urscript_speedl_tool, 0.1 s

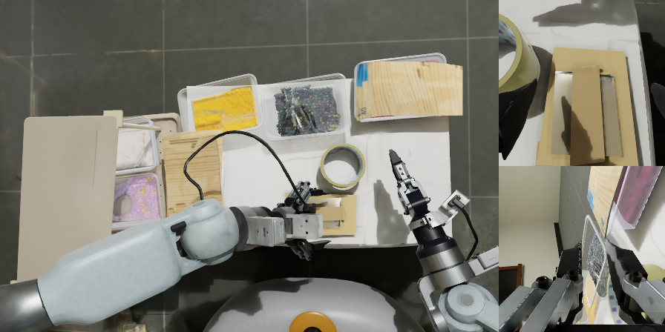R 154 811 29, -35 26 90, 15 96 -22, 20. L 39 862 -94, 67 74 1, 2 0 -100, 92. Camera 910, -15 99 1, 99 15 0

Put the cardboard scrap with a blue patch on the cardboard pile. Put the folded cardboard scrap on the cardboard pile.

speedl(in_tool([0.142, 0.027, -0.013, 0.02, 0.55, 0.18]), a=5) # right
rq_move(197) # right
speedl(in_tool([-0.017, 0.012, 0.031, -0.02, -0.01, 0.00]), a=5) # left
rq_move(0) # left
